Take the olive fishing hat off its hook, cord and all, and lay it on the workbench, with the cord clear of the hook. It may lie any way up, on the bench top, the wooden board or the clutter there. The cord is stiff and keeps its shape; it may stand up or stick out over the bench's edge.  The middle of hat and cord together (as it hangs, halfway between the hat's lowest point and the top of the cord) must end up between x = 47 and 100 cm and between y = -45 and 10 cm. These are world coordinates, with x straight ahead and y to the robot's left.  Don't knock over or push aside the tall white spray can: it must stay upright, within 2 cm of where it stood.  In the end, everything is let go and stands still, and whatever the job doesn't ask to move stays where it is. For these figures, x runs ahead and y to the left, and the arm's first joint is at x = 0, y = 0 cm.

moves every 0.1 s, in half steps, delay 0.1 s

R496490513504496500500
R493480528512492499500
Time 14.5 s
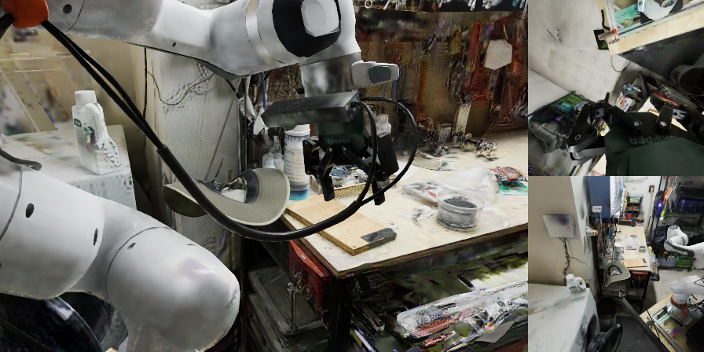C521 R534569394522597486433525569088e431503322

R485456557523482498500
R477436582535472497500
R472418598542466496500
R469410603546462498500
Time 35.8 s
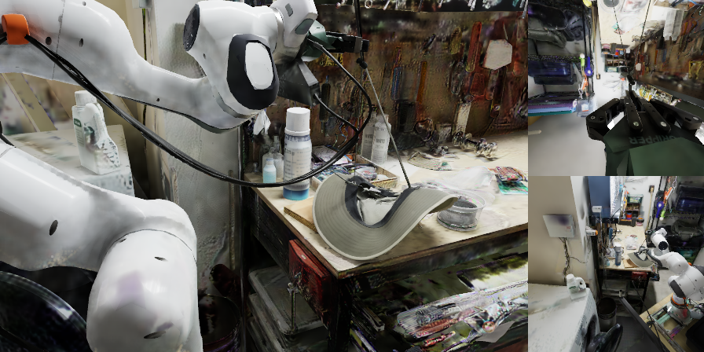C521 R548513458586511549451498587015e407512363

R494498504502500501540
R478492494503500499540
R467486486503500499540
R444478468503500499539
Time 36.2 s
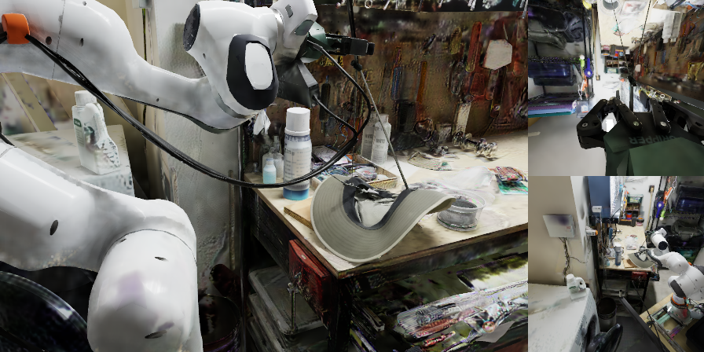C521 R547514459586512550450498587054e406513362

R428472451503502499529
R431474446502502496519
R432476442502504496510
R442482441501504494500
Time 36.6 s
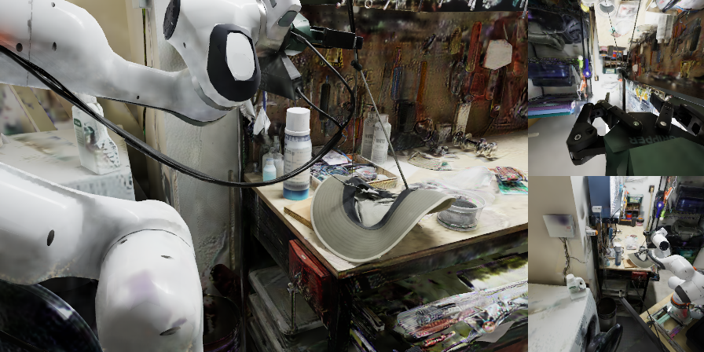C521 R539511457585513551449497586088e402517354

R452484443501506494500
R458488448502504496500
R467490453502504496500
R478492463
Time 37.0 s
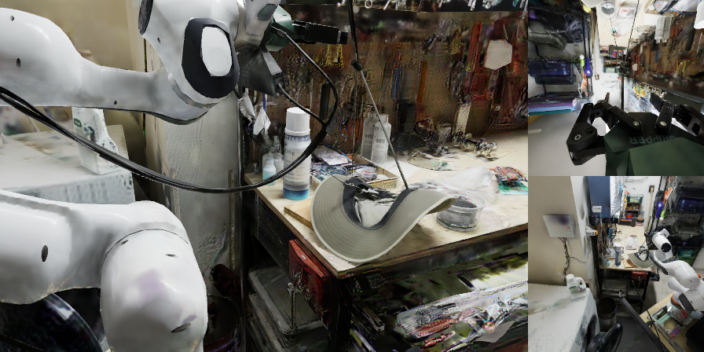C521 R531509452585512551449498586088e397524347

R481494466
R485494468
R485494468
R482494469
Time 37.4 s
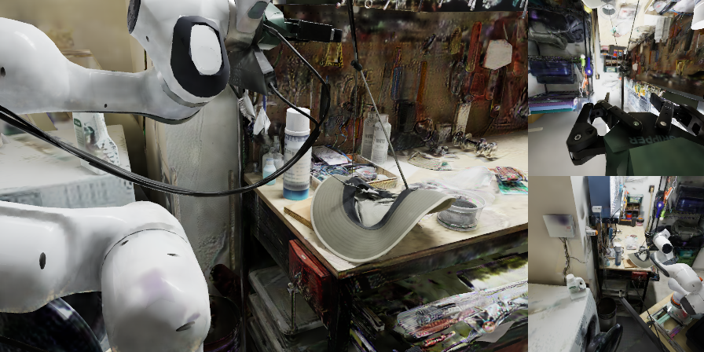C521 R529508450585512551449498586088e395528344

R482494469
R483494472
R488496474
R494498477
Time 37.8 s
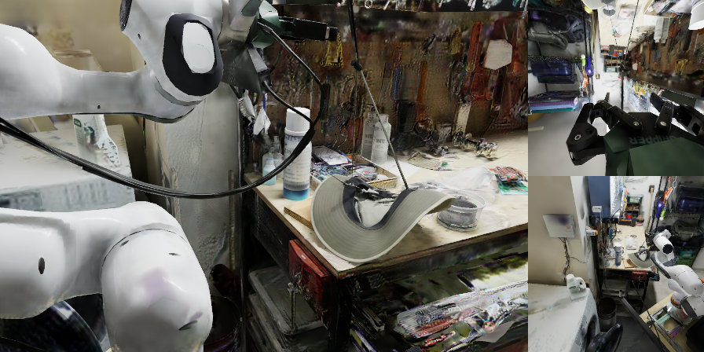C521 R526507449585512551449498586088e394530342

R497498479
R499500479
R498498481
R497500487
